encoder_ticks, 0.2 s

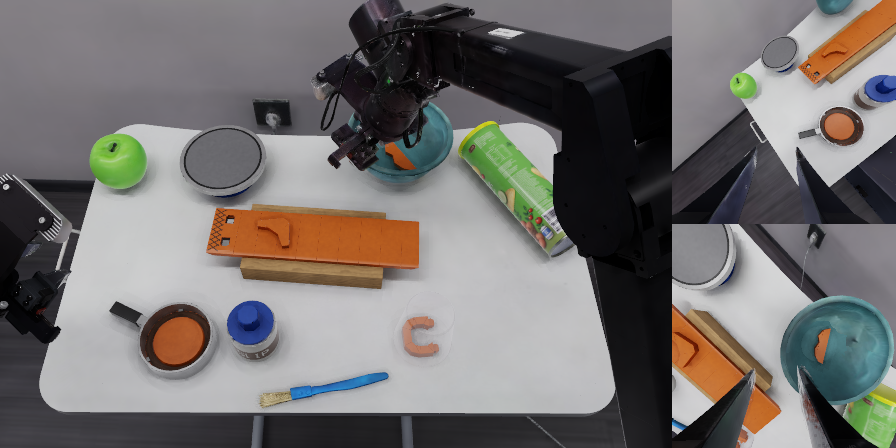R joints 27 131 105 -45 -4 -16, 459 -63 107, 23 22 -95, 68 -73 0, 47. L joints 9 49 27 -27 19 47, 255 288 173, 62 -24 -75, -61 -75 -27, 40. Camera -33 -27 708, 53 1 -85, 0 -100 -1
2352,3535,3245,1533,2001,1863,47,2147,2604,2354,1738,2260,2583,40

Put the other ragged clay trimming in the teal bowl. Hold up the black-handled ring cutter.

2386,3528,3237,1524,2016,1877,48,2159,2657,2384,1704,2289,2656,40
